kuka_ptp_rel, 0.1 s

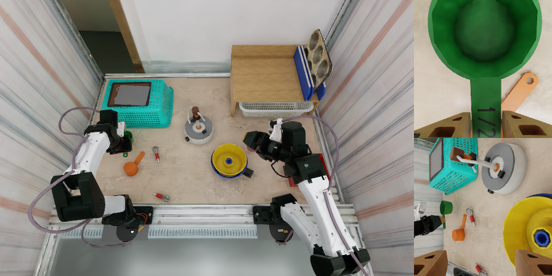R joints 14 41 48 -44 -30 49, 209 -168 245, 55 64 -53, -6 -60 -80, 46. L joints 6 75 51 -52 -1 -4, 262 337 90, 24 5 -97, 19 -98 -1, 20. Camera -168 -28 960, 48 1 -88, 0 -100 -1

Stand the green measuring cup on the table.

R: PTP_REL {A1 -0.71, A2 -1.10, A3 -2.66, A4 5.81, A5 -1.86, A6 2.57}
R: GRIP(45.7)
L: PTP_REL {A1 -1.59, A2 -0.53, A3 -0.31, A4 -0.09, A5 0.57, A6 2.63}
L: GRIP(0.0)
